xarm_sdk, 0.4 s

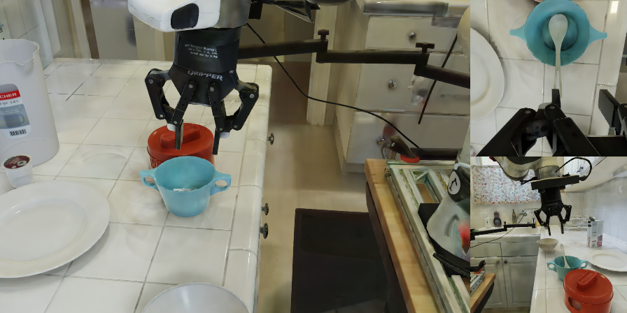R 453 74 159, 13 -2 -99, -99 3 -13, 45. Camera 386 577 465, 3 -84 -55, -100 -3 0
arm.set_servo_cartesian([452.8, 73.7, 158.9, -172.3, -1.1, -91.9])
arm.set_gripper_position(438)

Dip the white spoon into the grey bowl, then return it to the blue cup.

arm.set_servo_cartesian([455.2, 74.6, 160.0, -172.4, -1.2, -91.9])
arm.set_gripper_position(433)
